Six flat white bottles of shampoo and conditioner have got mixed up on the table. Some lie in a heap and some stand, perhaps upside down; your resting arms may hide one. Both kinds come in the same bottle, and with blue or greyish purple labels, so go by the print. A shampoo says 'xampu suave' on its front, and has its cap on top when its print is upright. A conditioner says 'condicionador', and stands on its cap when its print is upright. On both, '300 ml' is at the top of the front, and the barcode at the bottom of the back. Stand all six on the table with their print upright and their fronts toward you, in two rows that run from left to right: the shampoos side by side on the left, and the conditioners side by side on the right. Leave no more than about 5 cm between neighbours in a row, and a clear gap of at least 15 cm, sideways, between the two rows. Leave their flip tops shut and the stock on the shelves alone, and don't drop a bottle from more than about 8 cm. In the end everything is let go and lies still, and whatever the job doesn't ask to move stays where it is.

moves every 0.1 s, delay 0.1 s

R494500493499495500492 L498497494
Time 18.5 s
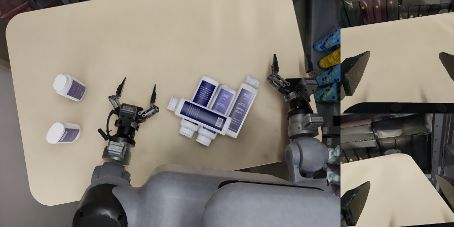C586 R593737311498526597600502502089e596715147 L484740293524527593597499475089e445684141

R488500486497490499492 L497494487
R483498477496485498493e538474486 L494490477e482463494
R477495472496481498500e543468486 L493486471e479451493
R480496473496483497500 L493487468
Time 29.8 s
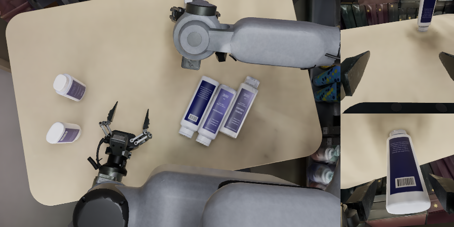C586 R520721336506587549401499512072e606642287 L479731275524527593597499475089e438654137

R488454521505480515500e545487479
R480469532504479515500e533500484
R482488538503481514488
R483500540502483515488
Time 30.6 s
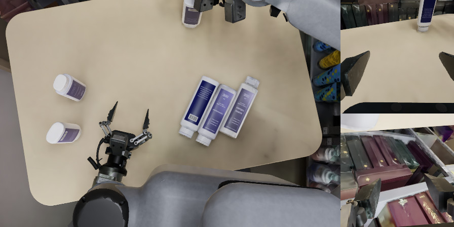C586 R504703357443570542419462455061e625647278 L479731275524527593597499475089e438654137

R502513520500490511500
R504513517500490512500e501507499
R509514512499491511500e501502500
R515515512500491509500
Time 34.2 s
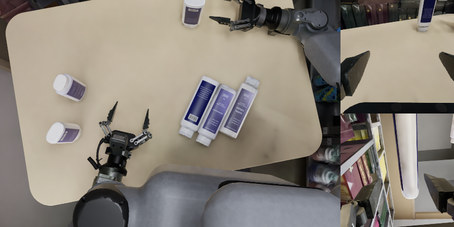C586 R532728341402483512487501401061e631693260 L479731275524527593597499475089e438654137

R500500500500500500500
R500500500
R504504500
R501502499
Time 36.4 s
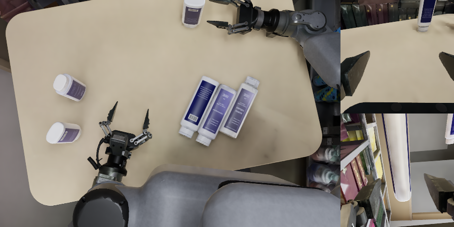C586 R532727338402482510490501401061e632693259 L479731275524527593597499475089e438654137

R500497501
R499497500e500501499
R497497499500499499500e499504497
R495497497500498499500e498509494
R495495498500498498500e496514492
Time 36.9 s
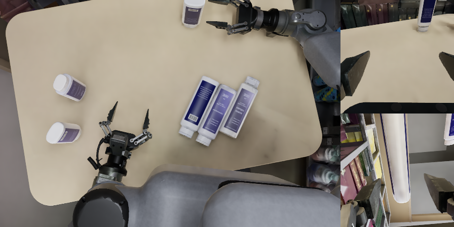C586 R531727338402484509491501400061e632694258 L479731275524527593597499475089e438654137

R495495499500498497500e495517490
R498494503501499497500e493519489
R503496507501501497500e493520487
R508498510500503496500e493519486
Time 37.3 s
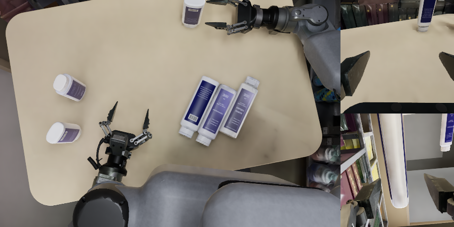C586 R530728338401491506494502400061e631701253 L479731275524527593597499475089e438654137

R512501511499504495500e494518486
R514501511499504496500e495515488
R513500510499504498500e496511491
R508499507500503499500e497507494
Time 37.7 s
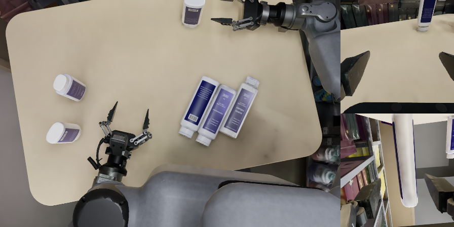C586 R536730342401500511489501401061e629707249 L479731275524527593597499475089e438654137

R502498502e498503497
R498497500
R498499499
R498499500
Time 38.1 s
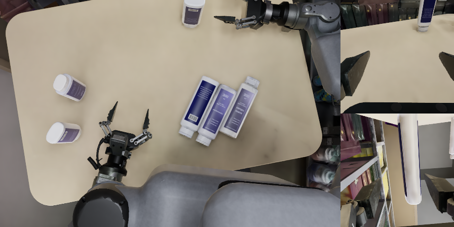C586 R537730343401501513487501401061e628708247 L479731275524527593597499475089e438654137

R498499500
hold
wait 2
R490499495500498500500
R479499491500496500500
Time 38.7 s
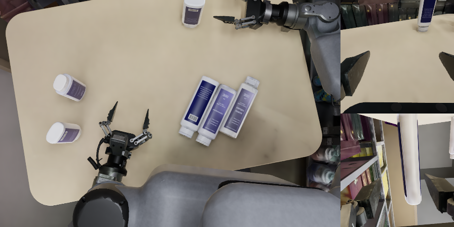C586 R536730342401500513487501401061e628709247 L479731275524527593597499475089e438654137

R469499490500496500500
R466499493500497501500
R474499495
R482500498e497497506
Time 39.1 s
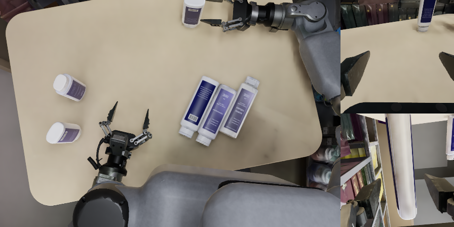C586 R526730340400500509491501400061e625710249 L479731275524527593597499475089e438654137

R488501500e500496506
R490501500
R491500501
R489499501
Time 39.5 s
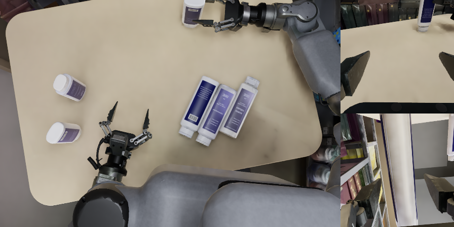C586 R521730340400499508492501400061e623709251 L479731275524527593597499475089e438654137

R489499501
R489500501
R493500501500500499460
R497500500500500499460
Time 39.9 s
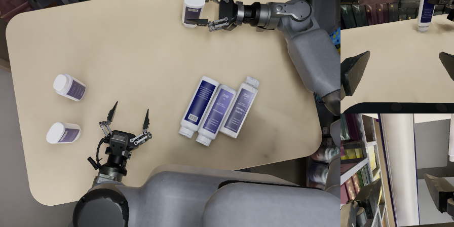C586 R517730340400499508492501400061e622710252 L479731275524527593597499475089e438654137

R500499500500500500460
R501500500500500500468
R501500500500500500468
R501500500500500500468
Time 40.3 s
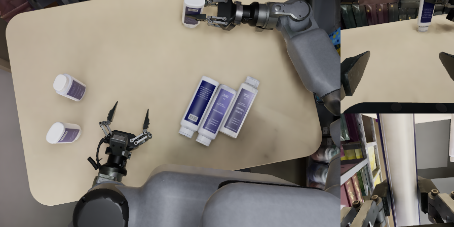C586 R516730340400500508492501400033e622710252 L479731275524527593597499475089e438654137

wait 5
R501491501
R500482501
R493478501493500502490
R486478501486500504490
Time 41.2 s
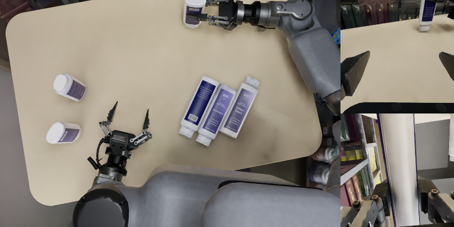C586 R517728340400501508492497400033e623709252 L479731275524527593597499475089e438654137

R479485499481500505490
R475488499477500506490
R474493497475500507490
R475495496476501506490
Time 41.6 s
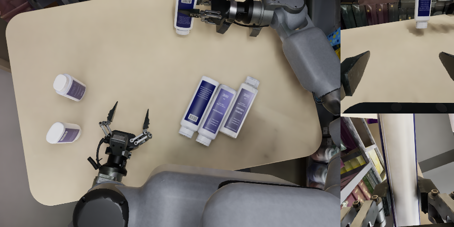C586 R511723341400498509492471405033e621710252 L479731275524527593597499475089e438654137

R475497496475501506490
R475495495475500506490
R475496496475500505490
R476495496476500505490
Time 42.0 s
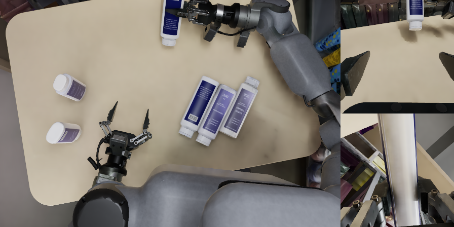C586 R501724340401496513493433426033e616714251 L479731275524527593597499475089e438654137

R476495495476501506490
R476496495475501506490
R475496494475500506490e492504500
R476495495475500505490e495500503
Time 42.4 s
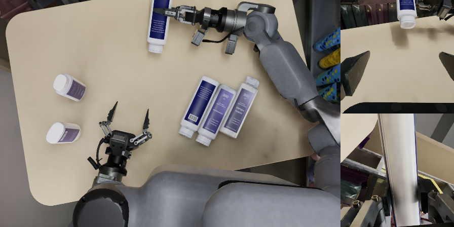C586 R492724340402495517497410456033e610719248 L479731275524527593597499475089e438654137

R476499493476499503490
R477497494476500504490
R476495494475500506490e490503501
R477495495475499506490e495498506
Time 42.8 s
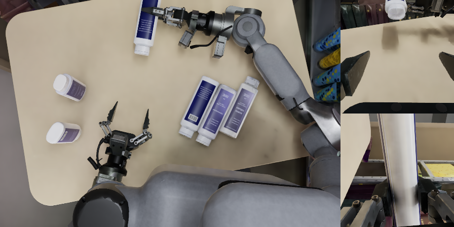C586 R484726339402497520502400493033e606721248 L479731275524527593597499475089e438654137

R477499494476498503490
R476498495476499504490
R476496495476499505490e497493511
R476496494476499505490e500490514
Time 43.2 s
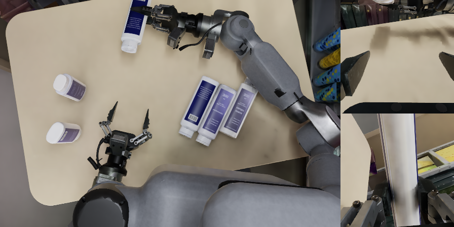C586 R476726338402498521508405531033e603720250 L479731275524527593597499475089e438654137

R478501494476498502490
R479500495475498503490
R477497495476498505490
R478497496476499505490e489496510
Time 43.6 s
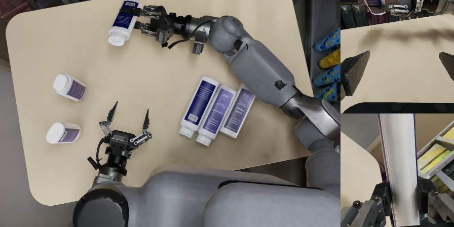C586 R468728337402502520512424564033e601718253 L479731275524527593597499475089e438654137

R479498497475499505490e490495511
R479500496476497504490
R479499496477497504490
R480498497477498504490
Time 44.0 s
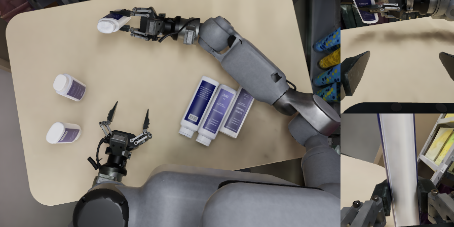C586 R461730336402503517514453587033e597718256 L479731275524527593597499475089e438654137

R483498499479499505490
R484499498480498505490e487497507
R486502498482498504490e490495509
R486503498485498503490
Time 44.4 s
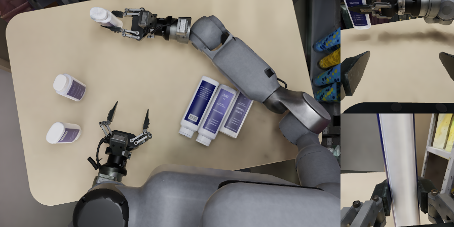C586 R455732335401502515514484598033e591718257 L479731275524527593597499475089e438654137

R488506498489498503490
R490509498491499503490
R495514500495500502490e493497504
R497515499e496496506
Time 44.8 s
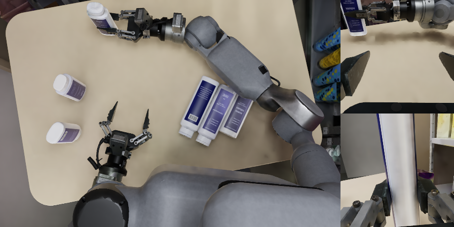C586 R452737335401501513513500599033e587717259 L479731275524527593597499475089e438654137

R497514498
R497507499
R496499499
R496496498
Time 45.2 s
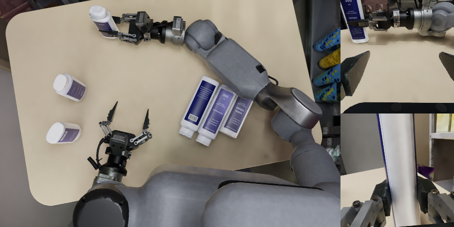C586 R452743335401502513513501599033e586717260 L479731275524527593597499475089e438654137

R496495498
R496495498
R496495498
R497495498
R498496499
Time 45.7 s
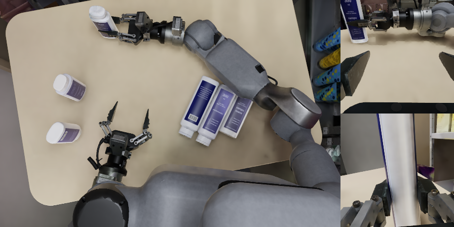C586 R452742335401502513513501599033e585717260 L479731275524527593597499475089e438654137

R499497499
R499497500
R499498500
hold
